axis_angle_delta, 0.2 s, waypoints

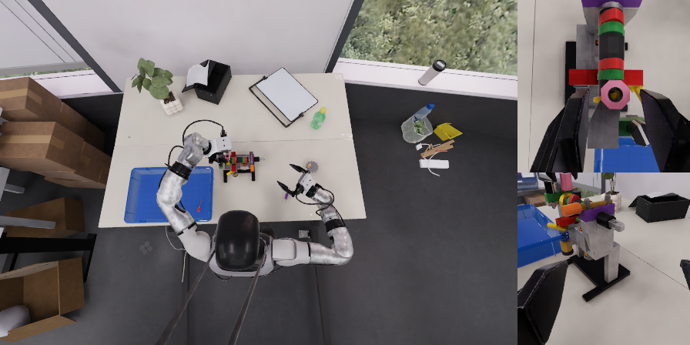R 285 -154 194, 59 80 -12, 81 -59 3, 82. L 341 82 223, 5 -49 -87, -99 -12 1, 36. Camera 19 -43 1053, 30 0 -95, 3 -100 1

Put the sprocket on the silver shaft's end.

right position: 1.1 -2.0 -2.2; rotation: -0.97 0.04 0.22 20.7; gripper: 8.4
left position: -0.1 0.8 1.8; rotation: 0.79 -0.54 -0.30 0.4; gripper: 3.9
